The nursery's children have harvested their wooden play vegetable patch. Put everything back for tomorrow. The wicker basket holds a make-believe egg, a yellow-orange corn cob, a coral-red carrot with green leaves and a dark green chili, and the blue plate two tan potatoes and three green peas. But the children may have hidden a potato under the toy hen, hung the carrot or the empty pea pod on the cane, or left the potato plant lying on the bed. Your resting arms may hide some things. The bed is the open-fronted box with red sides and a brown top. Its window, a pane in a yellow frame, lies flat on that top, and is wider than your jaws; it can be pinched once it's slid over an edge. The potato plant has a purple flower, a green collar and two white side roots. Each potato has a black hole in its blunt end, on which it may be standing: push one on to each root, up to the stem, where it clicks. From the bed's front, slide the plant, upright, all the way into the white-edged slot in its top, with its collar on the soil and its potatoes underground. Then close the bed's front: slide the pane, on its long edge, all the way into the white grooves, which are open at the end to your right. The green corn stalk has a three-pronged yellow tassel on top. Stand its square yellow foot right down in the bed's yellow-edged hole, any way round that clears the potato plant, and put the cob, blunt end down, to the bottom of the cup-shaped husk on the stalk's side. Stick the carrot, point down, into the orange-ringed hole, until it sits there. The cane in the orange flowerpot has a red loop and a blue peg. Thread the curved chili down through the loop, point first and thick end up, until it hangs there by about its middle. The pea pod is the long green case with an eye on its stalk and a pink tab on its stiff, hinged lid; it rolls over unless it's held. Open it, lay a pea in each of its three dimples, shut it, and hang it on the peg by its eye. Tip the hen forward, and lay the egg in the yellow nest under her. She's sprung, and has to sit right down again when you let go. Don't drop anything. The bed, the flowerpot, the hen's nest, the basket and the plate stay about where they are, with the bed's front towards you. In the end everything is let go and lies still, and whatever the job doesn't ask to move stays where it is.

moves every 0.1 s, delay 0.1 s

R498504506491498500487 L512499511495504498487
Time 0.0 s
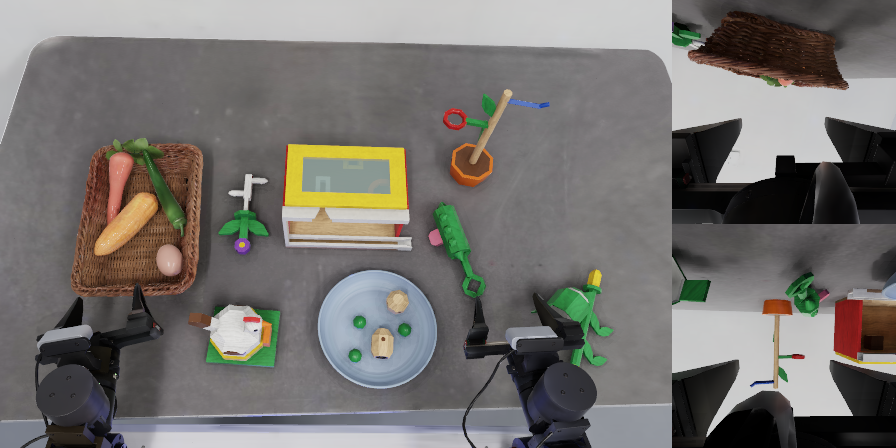C565 R575692309495529596400503494088 L424690309487525596404519482087

R497509512481496499487 L525498522489507496487
R493509519473493500471 L538489535486510493472
R491511523467491500477 L545485543484511491478
R490516523463490500468 L550488545482513490467
R490520520461489500478 L552493544480515489477
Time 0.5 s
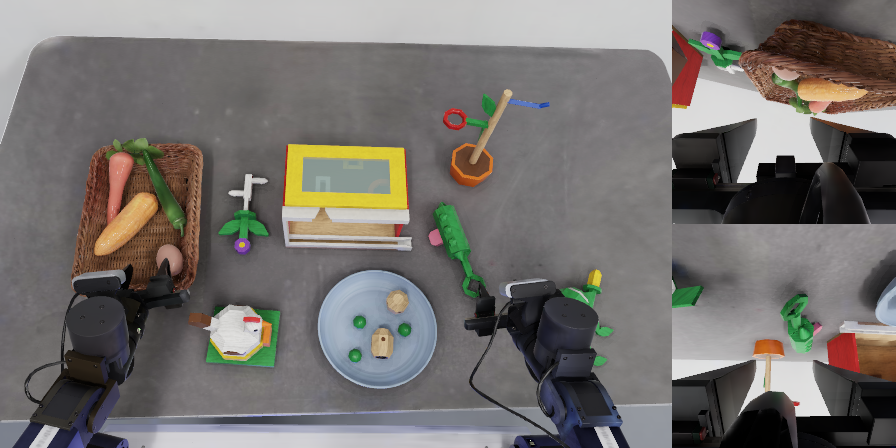C565 R574697317490564576401500486050 L440689323505549587403524492049

R491520517461490500482 L552496542478515490468
R491519514462491500492 L553497540476516490478
R493516508470493500500 L553498539476516491477
R494513501477494500500 L552499537476516491487
R496506498487496501500 L550500535476515491500
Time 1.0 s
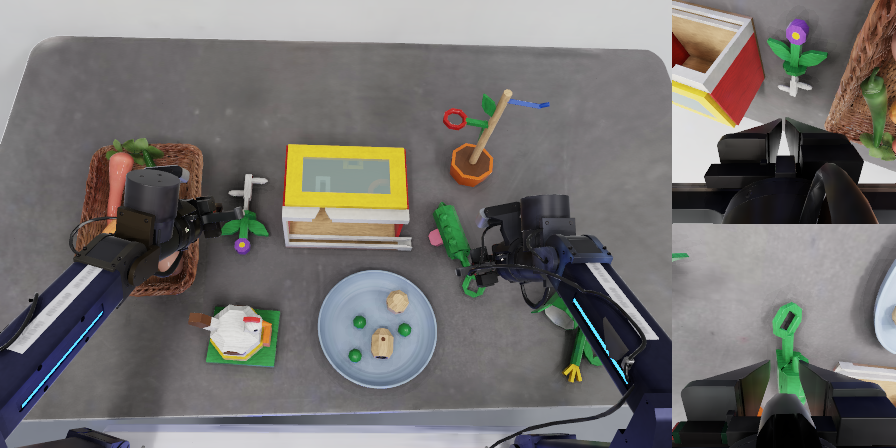C565 R571704326484594529403490476028 L466685345533572560408538505001

R497503497494498501500 L548500532476515492500
R497502496 L536502523480512494500
R498502498 L525504513485509496500
R498502498 L512504504491505498500
R498502498 L505504499496503500500
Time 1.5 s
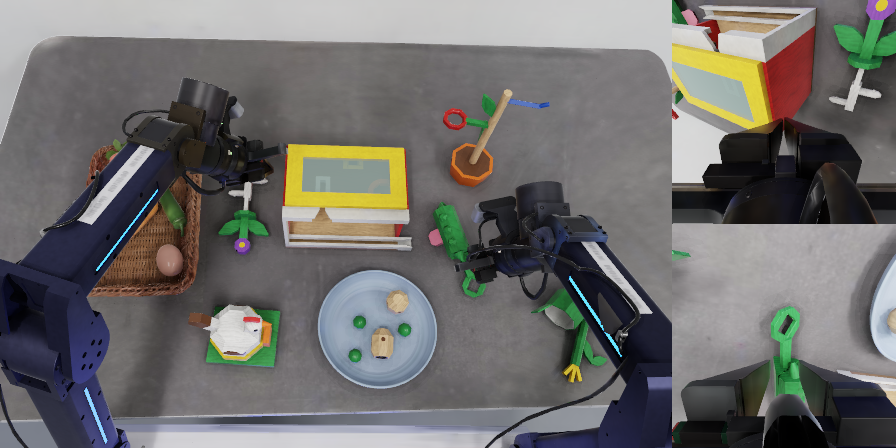C565 R570705325483596522404489475028 L484684358550581531414550509000

R498501499 L501504499
L500504500
L500505501
L500505501
L500504501
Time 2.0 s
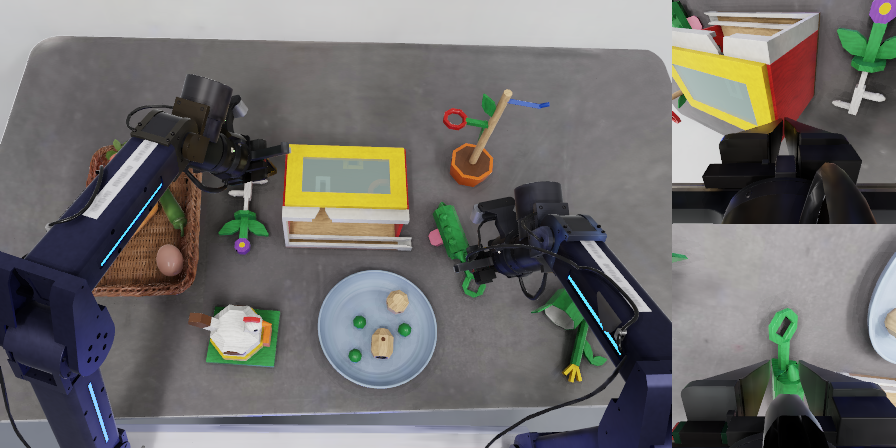C565 R570705325482596521404488475028 L485684358551581528414550509000

hold
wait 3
L501500500500499500500
R498510502 L508500499
R496519504 L514500500
R495523506 L518500500
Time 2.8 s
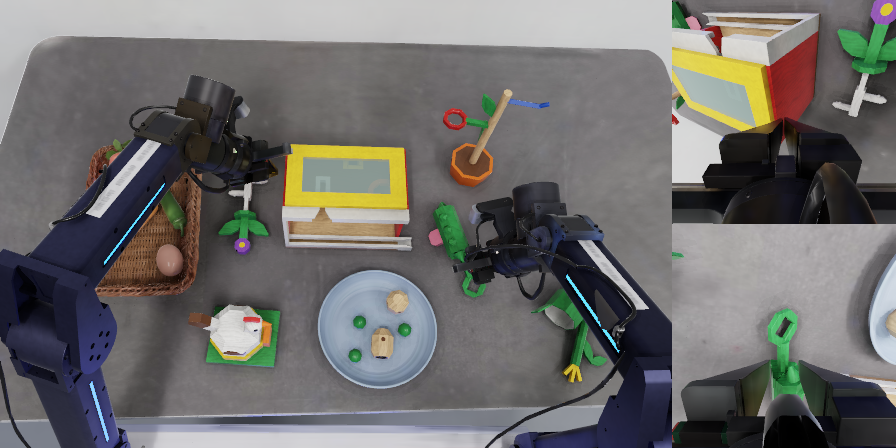C565 R569708325482596520404488474028 L486685358550582528414550509000

R496520507 L517500501
R498511506 L510500501
R500507504 L510500501
R500506503 L512499501
R500507501 L513499501
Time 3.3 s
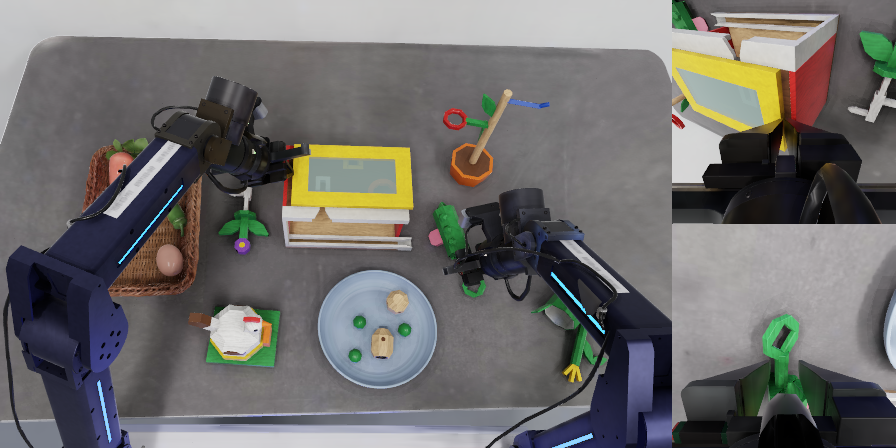C565 R567714327482596520404487474028 L492685358550582528414550508000

R500504501 L509499500
R501502501501501500473 L507500501
R501501501501501500473 L507500501
R501501500500501500487 L508500501
R501501500500501500488 L509500500
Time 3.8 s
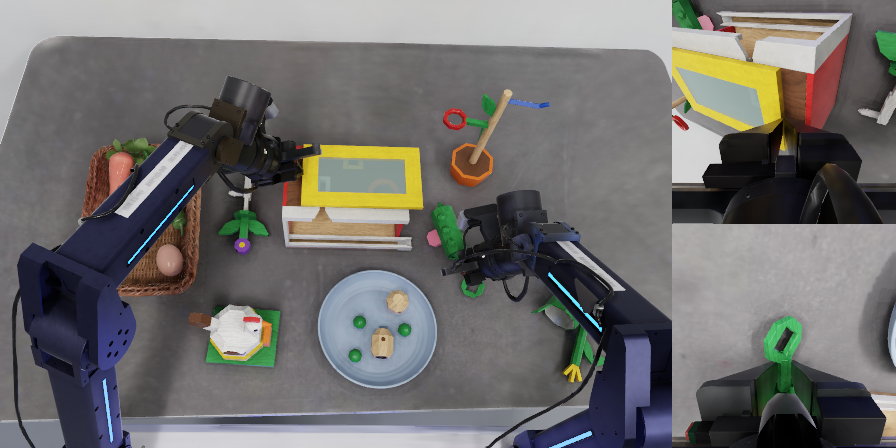C565 R567715327482596521404487474013 L496685358550582528414550508000

R501501500500501500488 L509500500
R501501500500500500488 L506500501
L503500501
hold
hold
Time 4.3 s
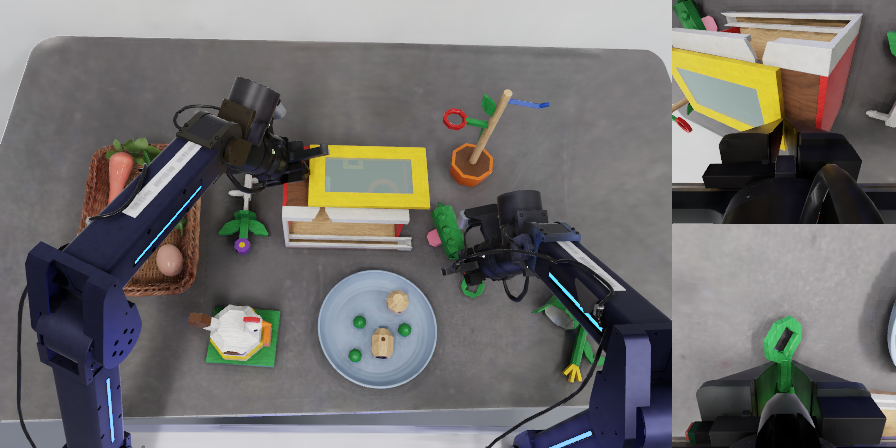C565 R567715327481596521404487475013 L498685358550582528414550509000

R501491500 L499491500
R501480500 L496482500
R494461500504509499490 L502476488504495493514
R487449499507517499490 L508475476509492487507
R477441498513529503490 L522474466517486478508
R473440497516539507490 L531475461522482473500
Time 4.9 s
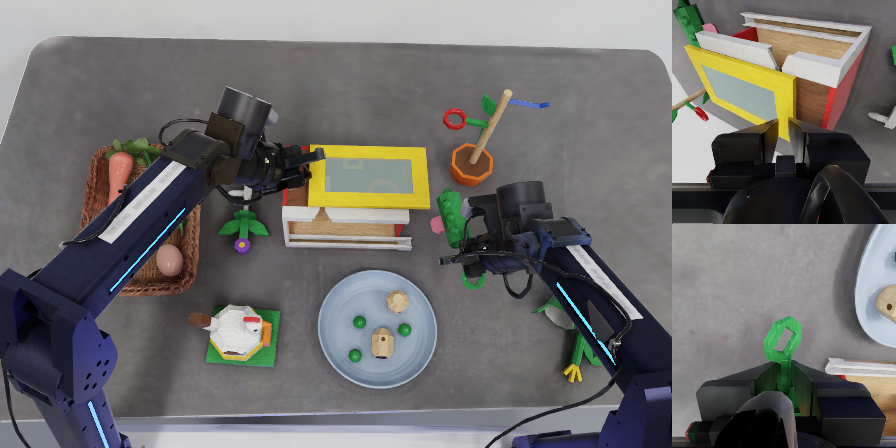C565 R564701327486594530402489486013 L500678350556575537419558506008

R472444498519543514490 L533474460524479469510
R474449499521544519490 L532470461525478467507
R475454501521542526490 L529468461525477467509
R476456502522539531490 L527468459524476467506
R477461502521536535490 L523469459523477467500
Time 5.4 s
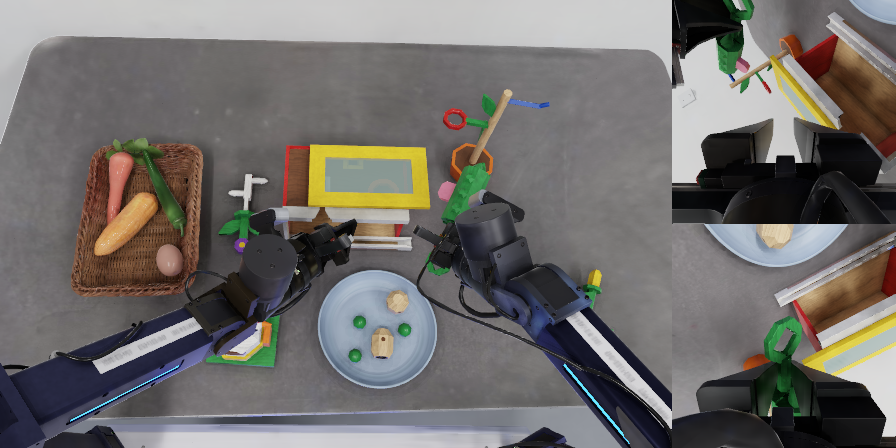C565 R549678325491578562415461536013 L516670327563528572448584513021

R477463502520533539490 L519472460522478468500
R479467502518529541490 L511476470517482474500
R481471502516526542490 L504480478512486481500
R486477502513520534490 L498487491506492490500
R491481502510514526490 L496494497503496497500
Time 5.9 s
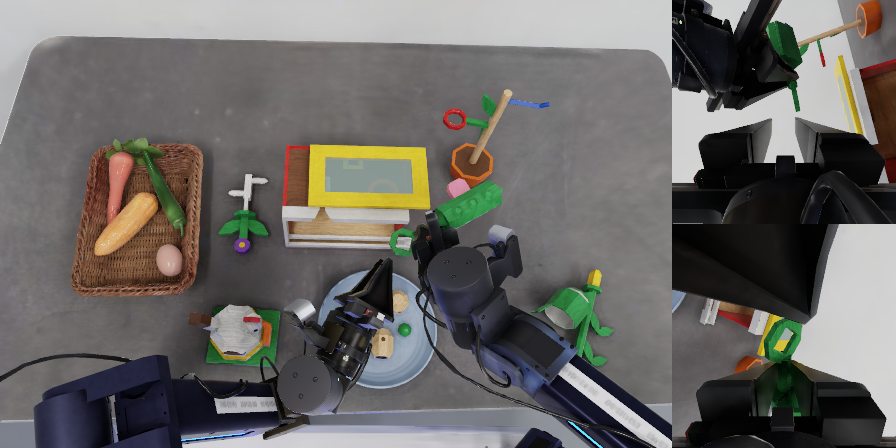C565 R538665325485551584473416547013 L525661311545485588478594527022

R497487502506508514490 L496498501
R501491502503504506490
R503494501502503502490 L499502500
R503495501 L499502500
R503495501 L500502500
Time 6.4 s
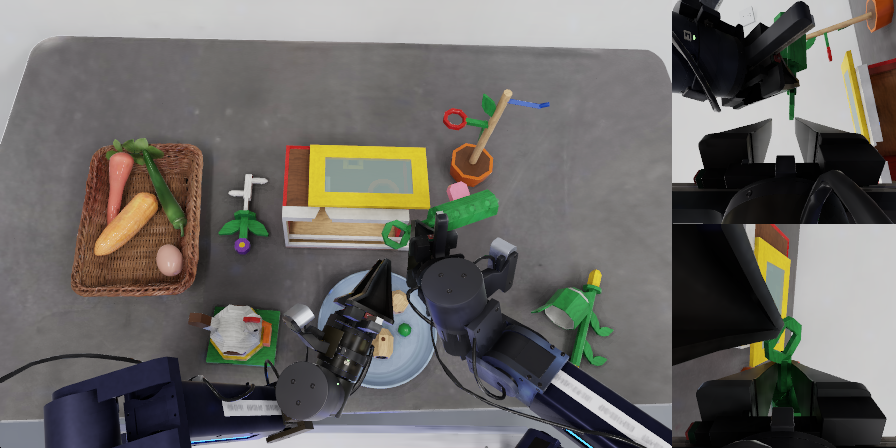C565 R536663325484544588493410544013 L524660310542482589480594529022

R502495500
R501495500
R501497500
R501498501
hold
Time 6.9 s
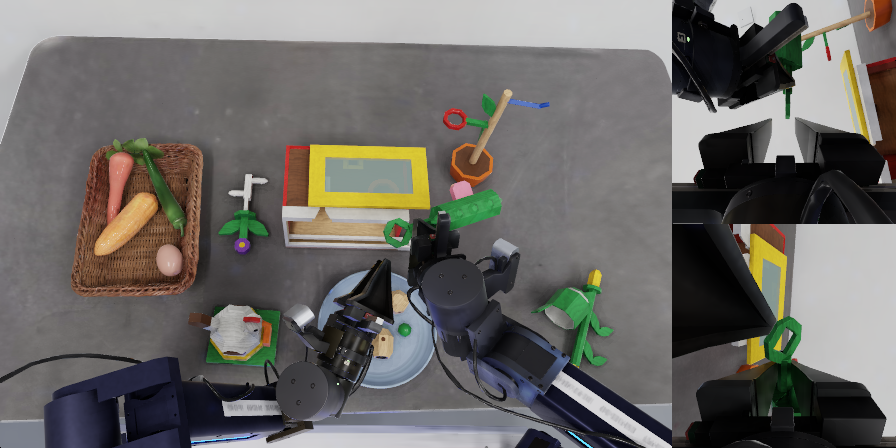C565 R536661325486543589493410542013 L524660310542482589479593528022

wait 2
L503499507
L506497513499501500500
L507496514
L507496511
L506496509
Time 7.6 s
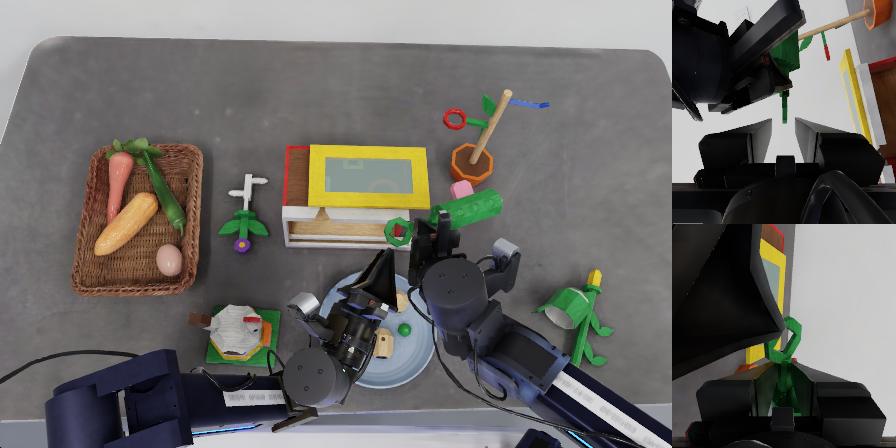C565 R537661325486543589493410542013 L526660314542484589478593528022

L505497508
L505498507
L504498505
L504498505500502498500
L505497506
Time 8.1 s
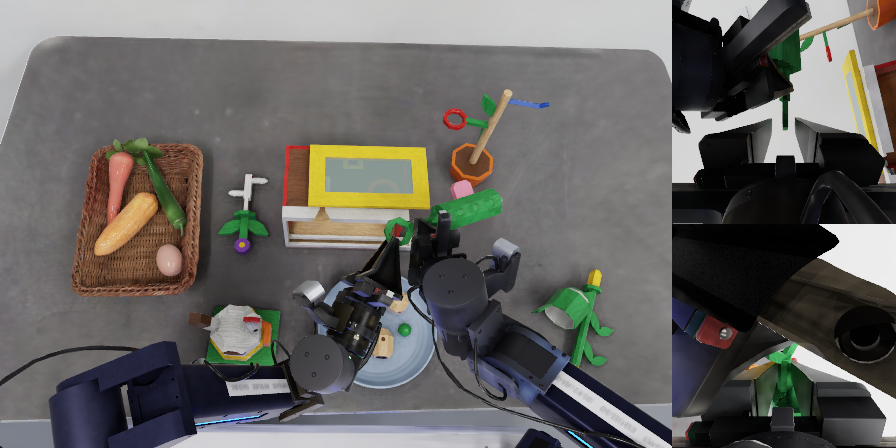C565 R537661325486543589493410542013 L527659318542484589478594528022

L504497505
L503497502500501499478
L502498500500501499478
L502498500500501499490
L502497500500501498495
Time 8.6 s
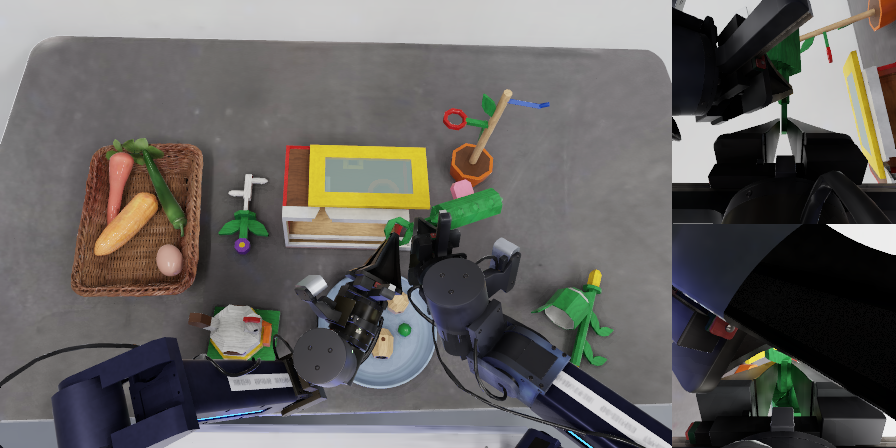C565 R537661326486543589494410542013 L528659319543484589478594527006

L502497500500501498495
L502497499500501498495
L501498499
L501498499
L501498500
L501498500
L501498499
R498500499 L500498499
R498500499 L500498500
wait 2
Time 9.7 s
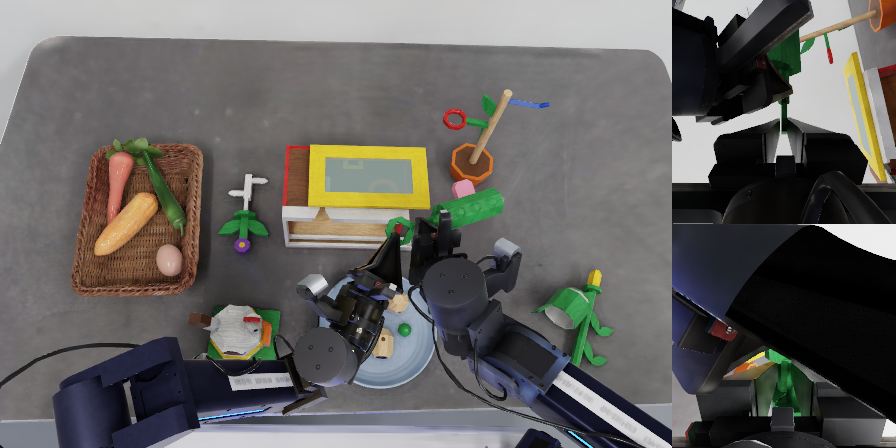C565 R537661326487542590493409542013 L528659320543484589479594527006

hold
R499501499500499500514
R499501499499499500514
R499501500499499500511
R503501501 L498503501
R503501501 L498503501
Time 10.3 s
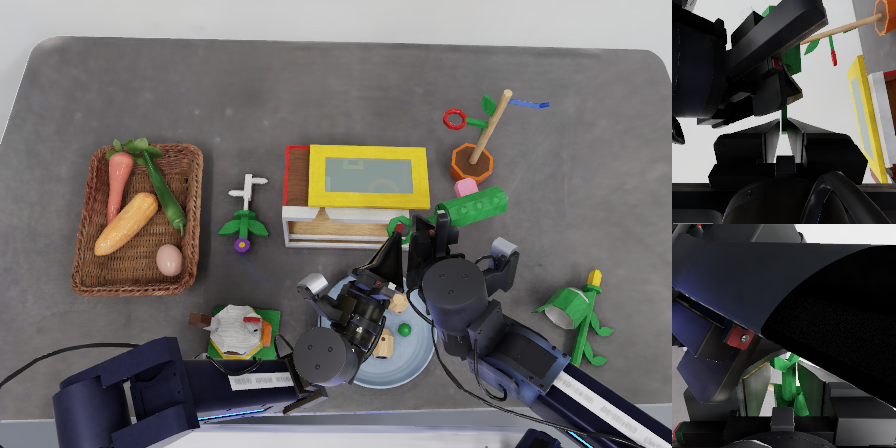C565 R536661325484543589493410542025 L529658319543482588482594528006

R503501500 L499503500
R502500500 L499502500
R503497493 L498502501
R504493485 L499502501
R506489477502499499500
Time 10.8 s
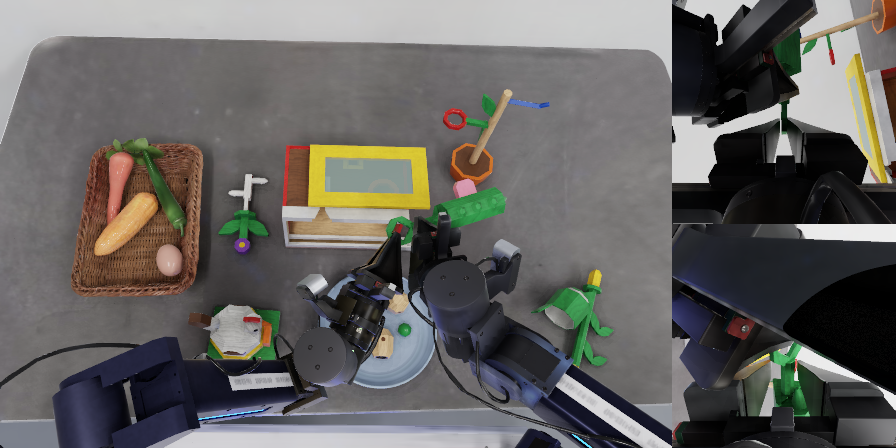C565 R536660324485543589493410543025 L529659319543483589480594528006

R508489474503498498500
R514498483512491493500
R519507493520483487500
R513507500527476483492 L487492501499503500495
R505501502531472483492 L474486502498505500495
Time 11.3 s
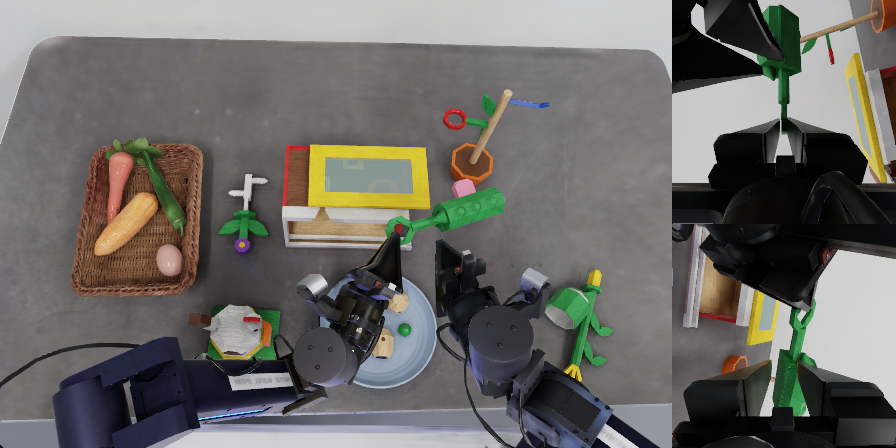C565 R545662316474527593476405521022 L527659319544484588479594527006

R498501501533470482491 L459477505497509498495
R493500498534469482494 L451476504496512499495
R486500496535468482493 L447477504494515499495
R482500495535468482500 L448481503493517499495
R477499493536469482500 L448489502491520499495
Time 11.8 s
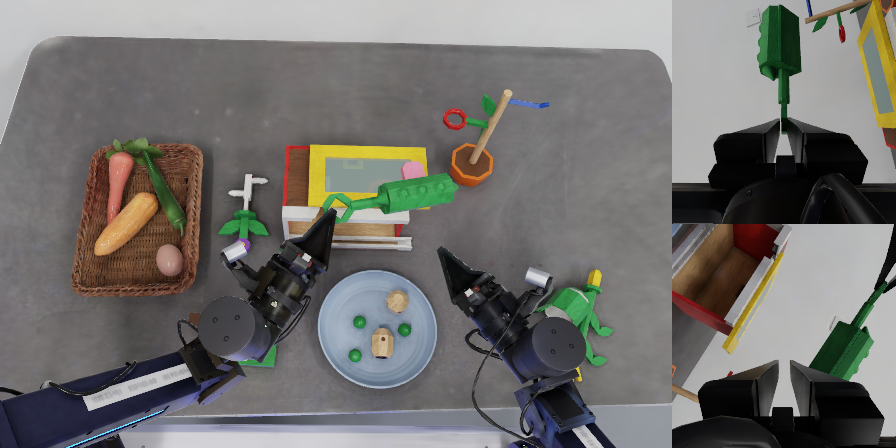C565 R544668318442503582455416471010 L504646323555486582485595526006

R473497491538470483500 L448494500490522499495
R469499491538470483492 L449507498488526499495
R466500491537471483492 L451517496488529499495
R460505491536471483500 L463536493487531498495
R456510491534471483500 L474546490488532497495
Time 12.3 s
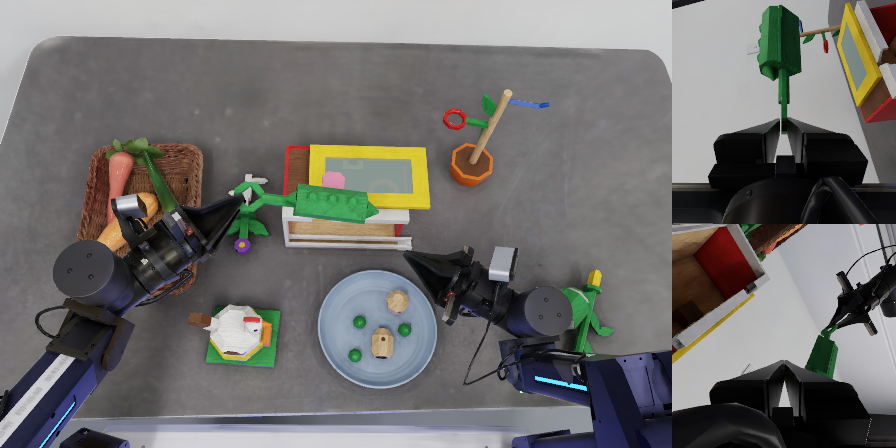C565 R531671318411490544464456418000 L477649326579498561492599513006

R453513491532473483500 L489550488491529496495
R451515492529474484500 L497549489495523497495
R461515493521480487500 L503536491498516498495
R471514494515486490500 L503525494500510499495
R485510495508492495500 L502510497501505499495
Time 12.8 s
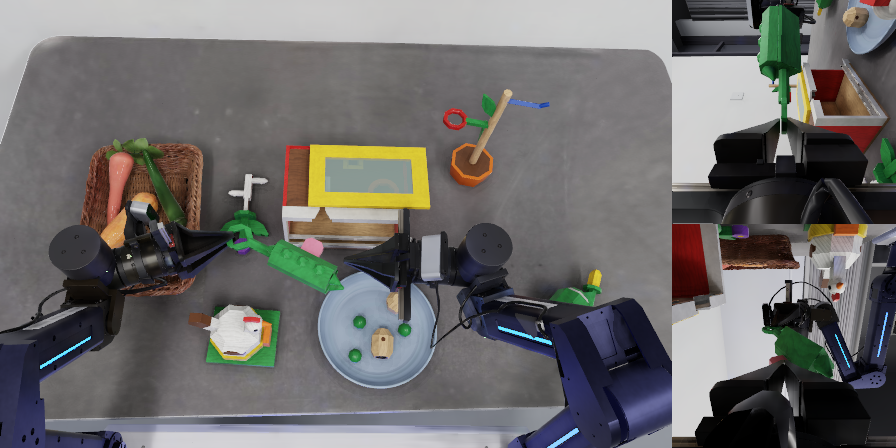C565 R510675316400502505495503400000 L472673324595502530499600499006

R495506495503496498500 L500502498
R500503496 L500498498
R500501497
R500501496
R500501496
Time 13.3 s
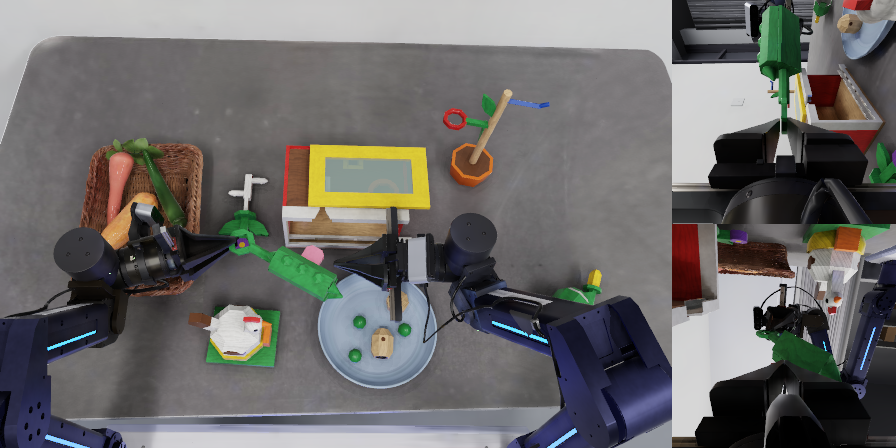C565 R507677315400505501499509400000 L473674323596501527499600499006

R500501497
hold
hold
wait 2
R491500499 L500500500501500500495
R483500499
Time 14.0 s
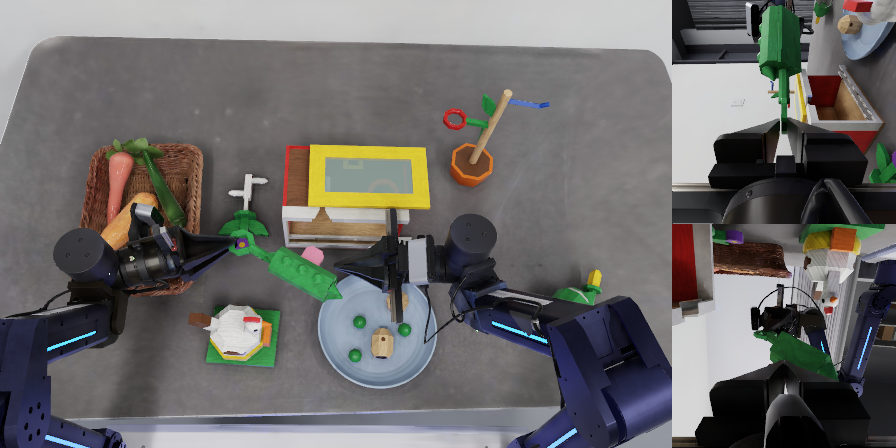C565 R507677314400505500501508400000 L473674323596501527499600500006

R478500501
R478500502
R488494504505502497500
R497487506511502494500
R501485506514502492500
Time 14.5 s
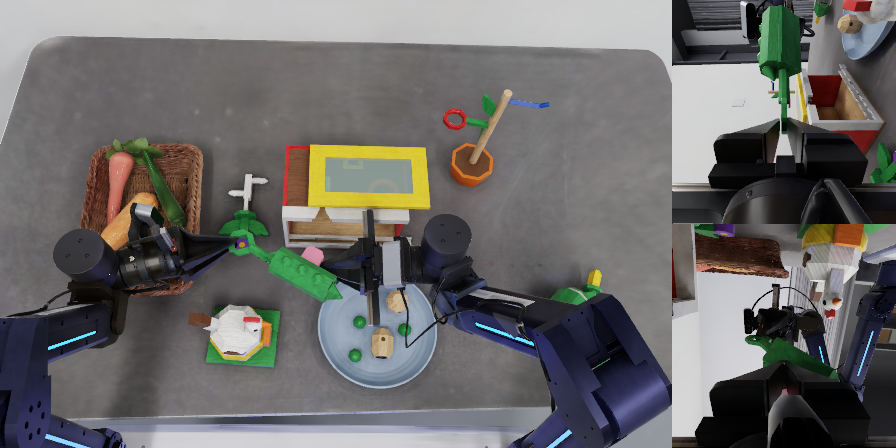C565 R499676313400507499502512401000 L473674323596500527499600500006

R501488504515501491500
R500488501515501491500
R499486499516501491500
R497486497516500491500
R497486496516500491500
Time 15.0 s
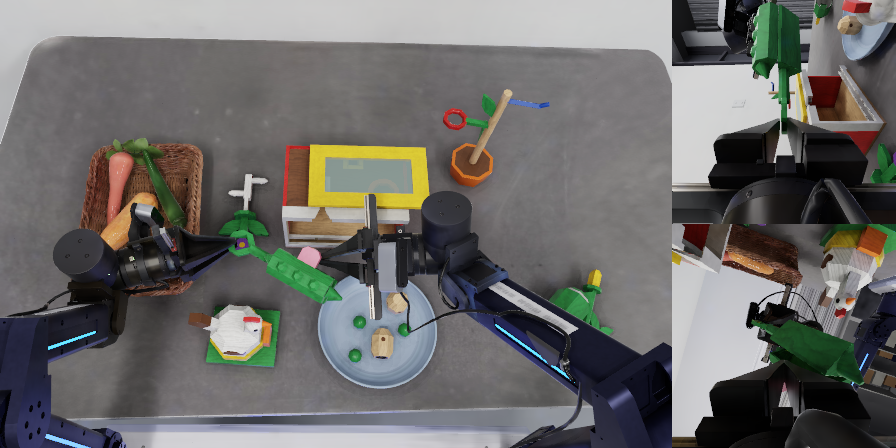C565 R499669314402520503504535406000 L473674323596500526500600500006

R496487494515501492500
R495487492516500492500
R494488491516500492500
R494489490516500492500
R496493494510500495500
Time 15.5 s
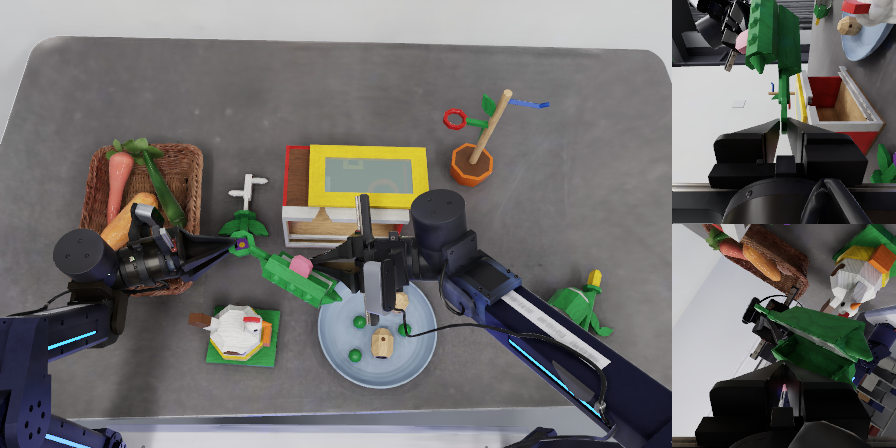C565 R497664310406532509511555417000 L473674322597500526499600500006

R496494494509500496500
R495495492509500495500
R494494491509500495500
R497496495506500497500
R497497496505500498500
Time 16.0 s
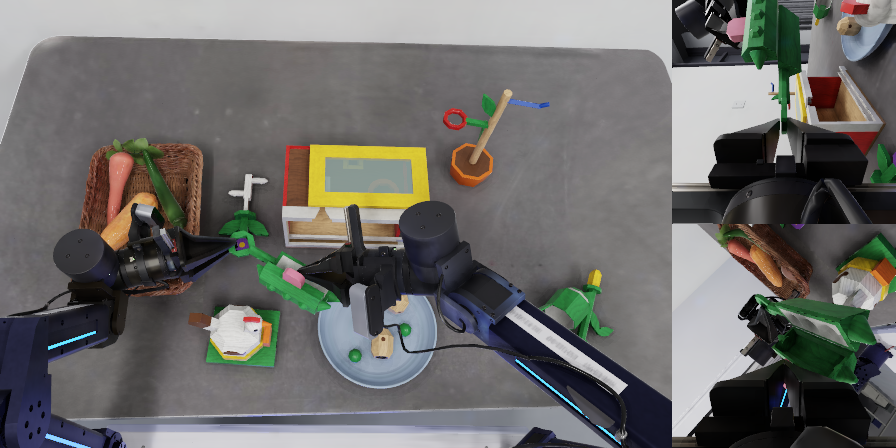C565 R495662307409538515516566426000 L473674322597500526499600501006

R496497494506499498500
R495497493507499497500
R496497493507500497500
R497497494505500497500
R498498497
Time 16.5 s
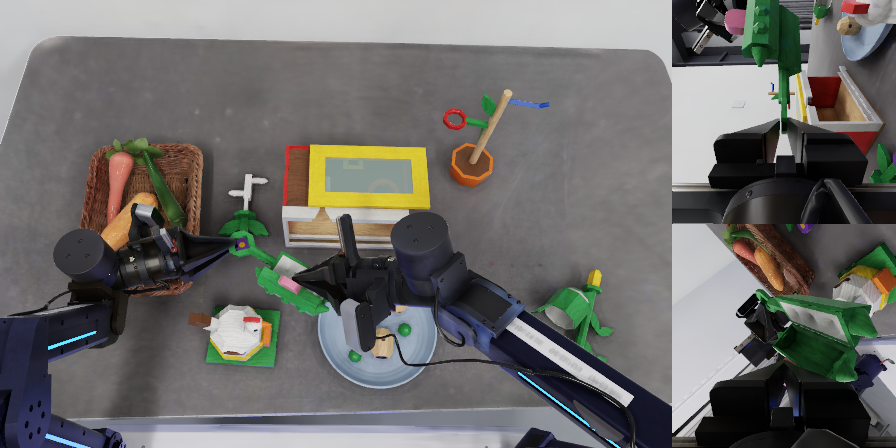C565 R493662304411541519519572433000 L473674322597500526499600500006

R499498498
R499498498
R499498498
R499498498
R499498499
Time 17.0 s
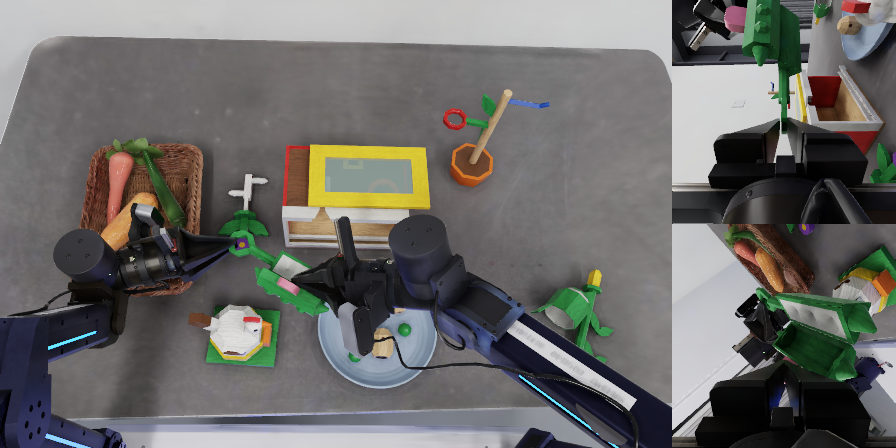C565 R493662304411542519520573434000 L473674323596500526499600500006

R499498499
hold
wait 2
R506497501
R513495503
R525500497501499495514
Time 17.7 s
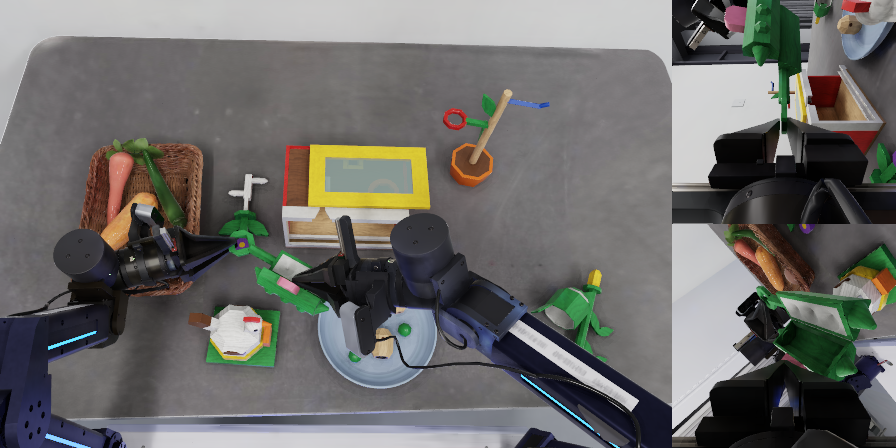C565 R494661304411541518520572434000 L473674323596500527499600500006

R534508492503500489507 L501500498
R539526481506500478509 L501500497
R541540473509500468500 L501500497
R536550474510500461512 L500500497
R531553480511501458509 L500500498
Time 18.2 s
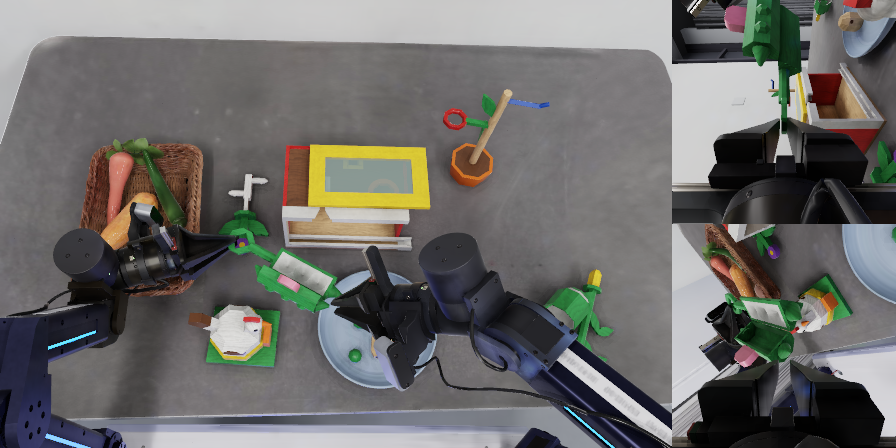C565 R508668294424562519541569441013 L473674323596500527499600500006

R527552485513501457513
R525548487514501457509
R523546490514500458510
R521543491513501459506
R512540497513501461500
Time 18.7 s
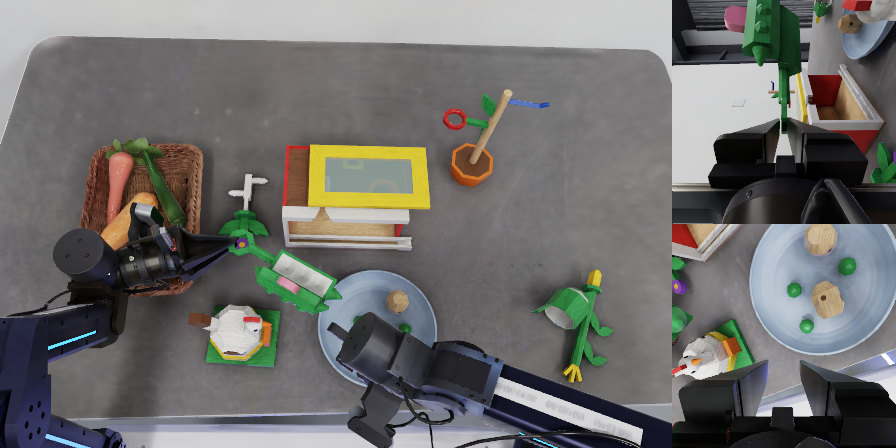C565 R517691284476592531581536454031 L473674323596500527499600500006

R503537503514501462500
R497527509512501471500
R495517511509501479500
R499506510506501489500
R504501507504500494500
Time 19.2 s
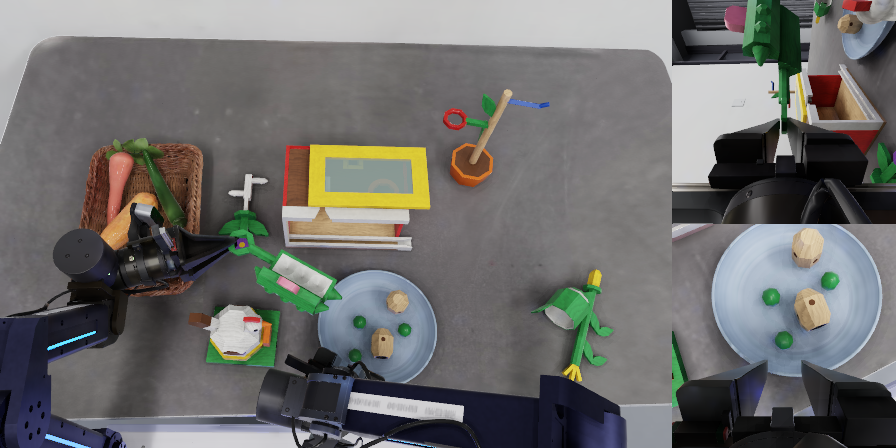C565 R515707284518589543591502458032 L473674323596500527499600500006

R506497505503500497500
R506498504502500497500
R506498504502500497500
R505498504502500498500
R504499504
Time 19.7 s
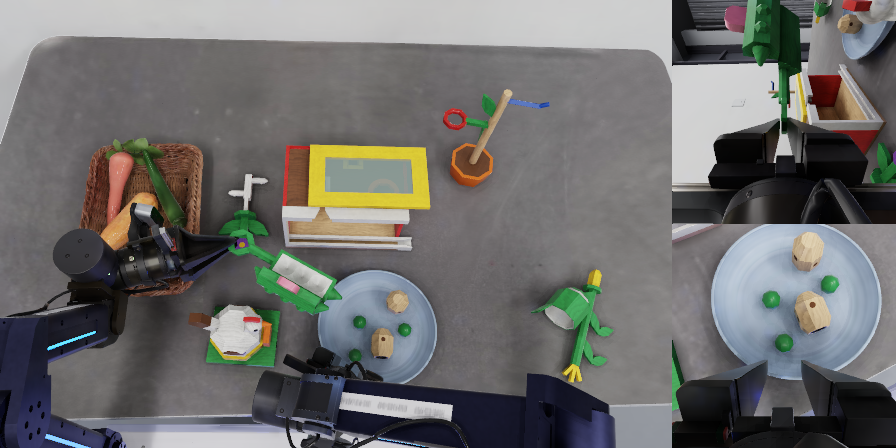C565 R516707284520587544591500458032 L473674323596500527499600500006

R503500502
R502500501
hold
hold
R502508505
R504514508
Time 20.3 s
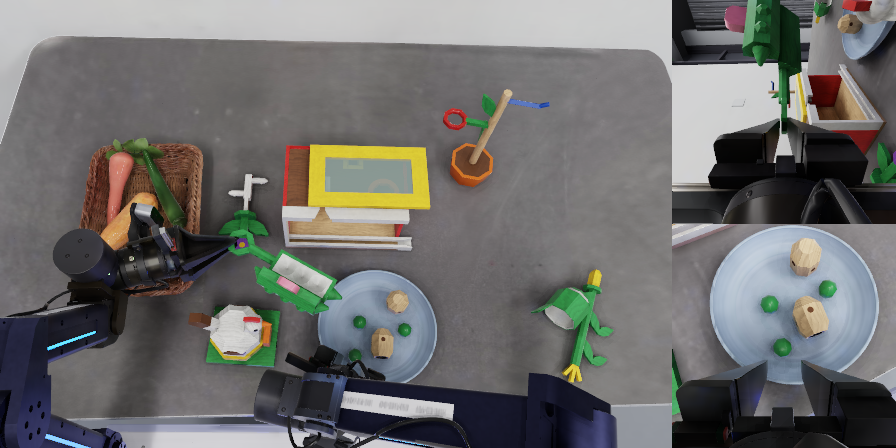C565 R517707285521587545590500457032 L473674323596500527499600500006

R502515508
R500512506
R500510506
R501509505
R500508505
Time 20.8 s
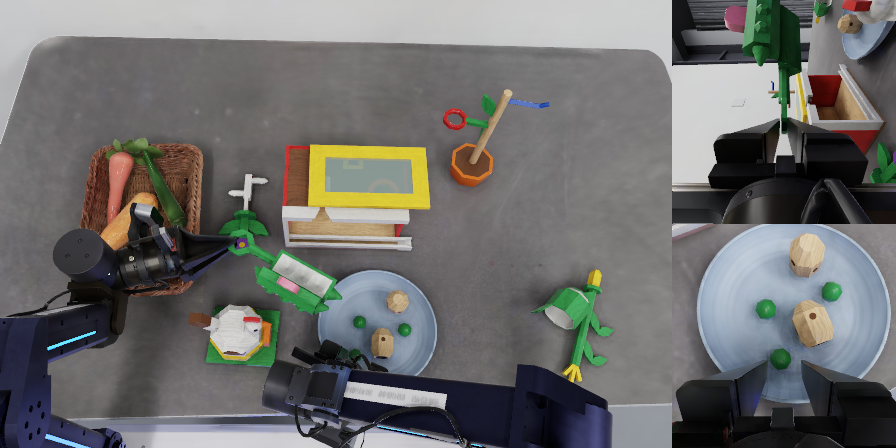C565 R518712288521587545590500457032 L473674323596500527499600500006

R500507503
R500507503
R500507503
R500506504
R500504502501500500495
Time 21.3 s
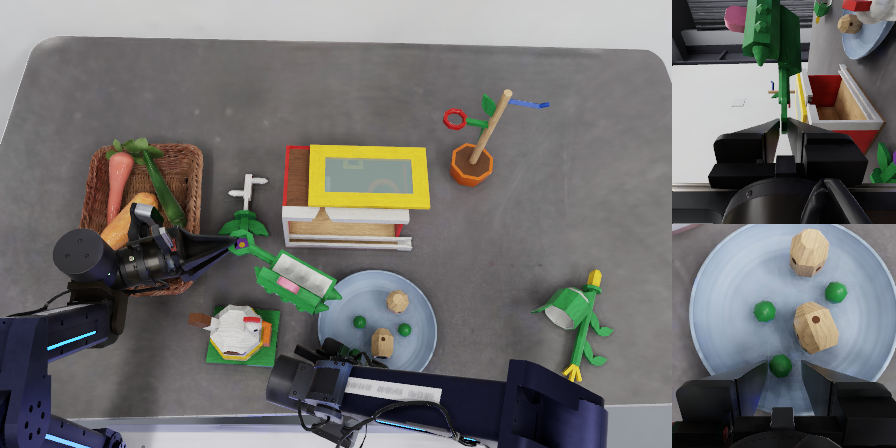C565 R519715290521587545590500457032 L473674323596500527499600500006

R500502501501500500495
R499501500500500500490
R499501500500500500490
R499501500500500500490
R499500499500500500490
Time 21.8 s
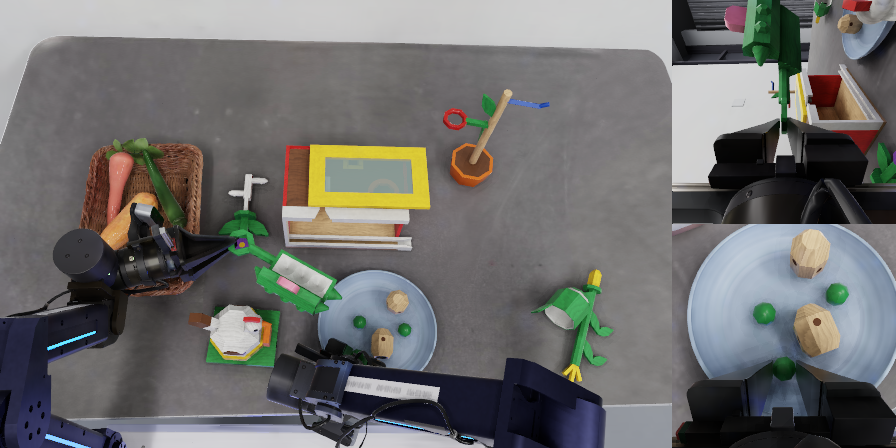C565 R519716290521586546590500457022 L473674323596500527499600500006

R499500499499500500495
R499501499499500500495
R500501500500500500495
R500500500500500500505
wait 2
R505484499499501501500
R511468498498502502500
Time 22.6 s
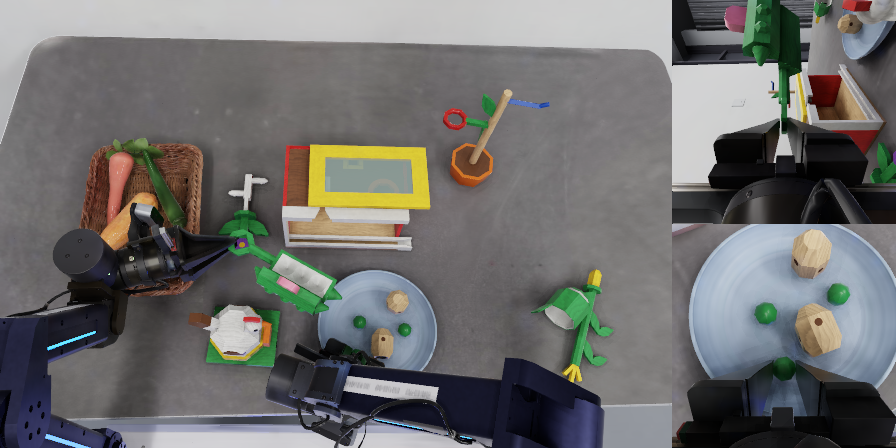C565 R519715290521586546590500457021 L473674323596500527499600500006

R525458495496504504500
R536458493494506506500
R542458492492507507500
R541457492491508508500
R538456492490509508500
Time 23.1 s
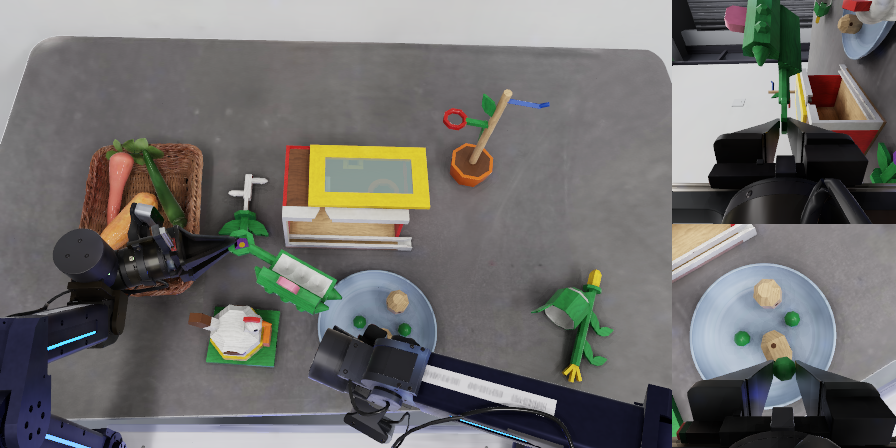C565 R532695289515591538585507448021 L473674323596500527499600500006

R535454493489509510500
R529456495488510511500
R523457496487510512500
R512463499487510513500
R504466501487510513500
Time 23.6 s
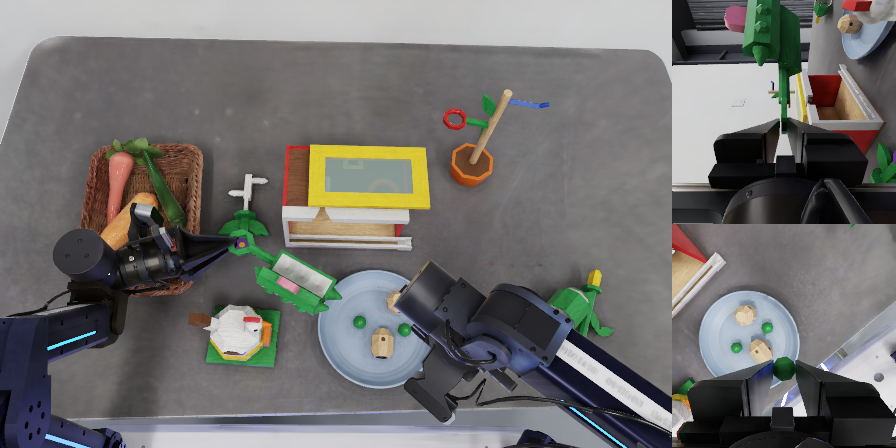C565 R546673288502598521572513432021 L473674323596500527499600500006

R492472505488510514500
R483475507488510514500
R474481509488510514500
R468486511488511513500
R474491508492509510500
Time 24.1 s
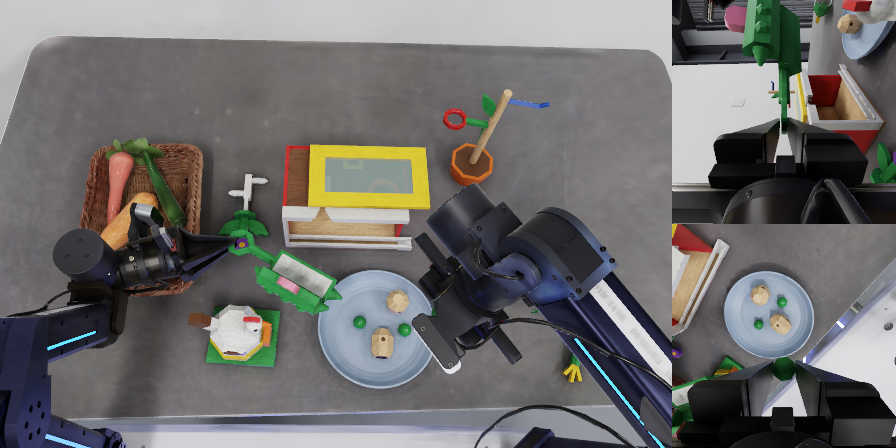C565 R539661293484599504557512419021 L473674323596500527499600500006

R473495508493508509500
R468495511493508510500
R462496514493508510500
R460498513494508510500
R460499513494507509500
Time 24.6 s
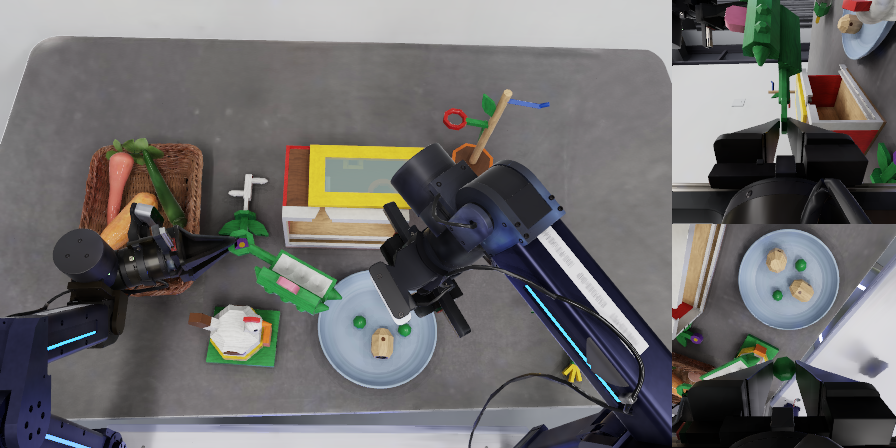C565 R525660299472596495545508411021 L473674323596500527499600500006

R460500513494507509500
R474500509496505507500
R474500508496504506500
R468500511496505507500
R460503513495505507500
